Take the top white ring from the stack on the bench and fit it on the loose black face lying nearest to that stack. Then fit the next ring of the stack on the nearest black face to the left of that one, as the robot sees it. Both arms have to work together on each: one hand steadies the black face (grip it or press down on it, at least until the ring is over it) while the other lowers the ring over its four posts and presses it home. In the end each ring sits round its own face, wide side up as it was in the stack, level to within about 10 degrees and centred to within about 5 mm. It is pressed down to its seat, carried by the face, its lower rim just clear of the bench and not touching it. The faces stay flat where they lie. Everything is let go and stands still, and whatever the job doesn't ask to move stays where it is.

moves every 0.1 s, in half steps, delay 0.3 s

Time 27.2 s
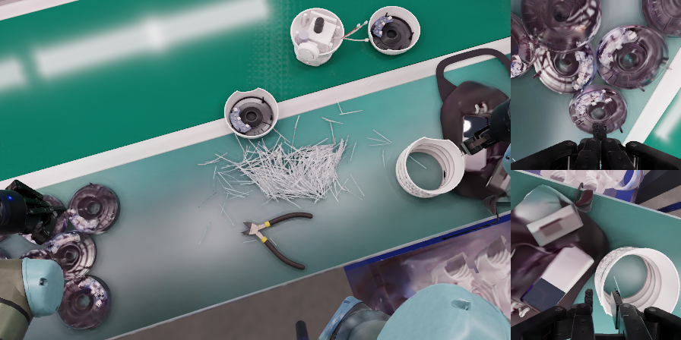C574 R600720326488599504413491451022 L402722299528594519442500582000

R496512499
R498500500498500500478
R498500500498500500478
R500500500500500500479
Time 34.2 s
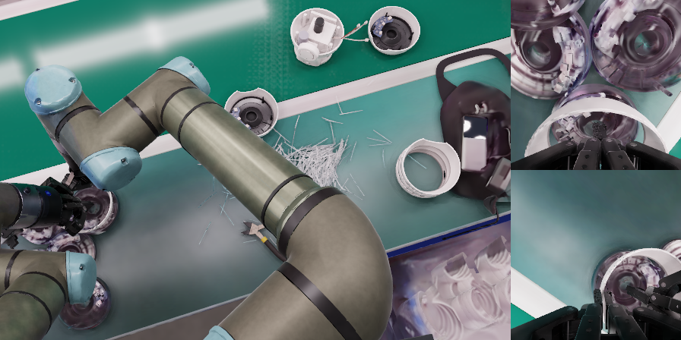C574 R417732316491598483442481421004 L409742306528594519443500582000

L500506500
hold
hold
hold
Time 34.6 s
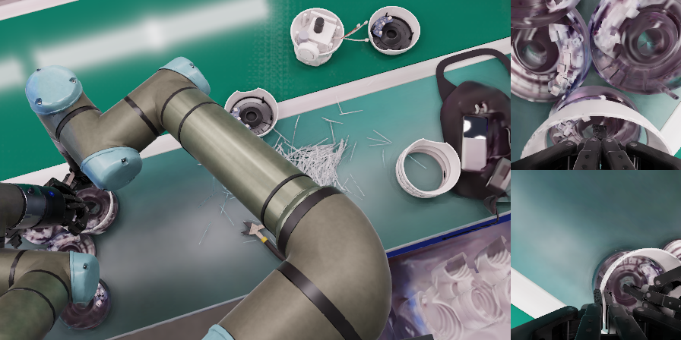C574 R417732316491598483442481421004 L409744306528594519443500582000

hold
L498502500
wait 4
R500502500
R498504500500502498495
R498510500
R498516500
R498518500
R500520498
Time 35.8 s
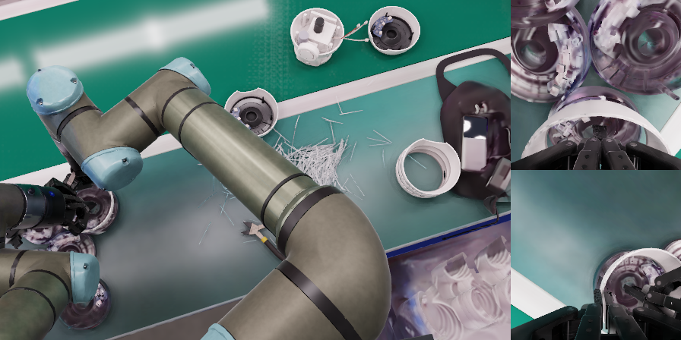C574 R417733316492598483442481421004 L409745306528594519443500582000

R500516498
R500514498
R498512500 L496496497
R498510500 L494488497
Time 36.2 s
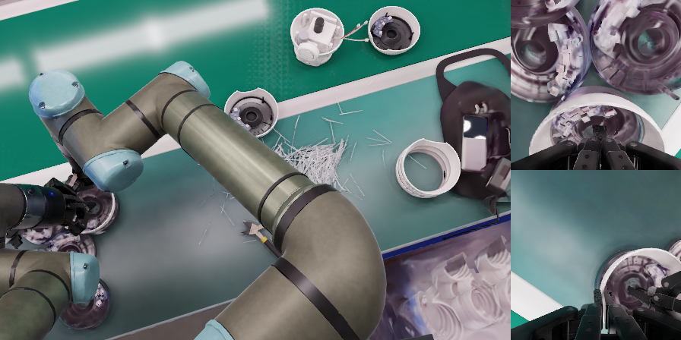C574 R417736316492598483441482421004 L409745306528594519443500582000

R500508500 L493482495
R502508498 L494478497
R502508498 L494478499
R502508498 L494476499
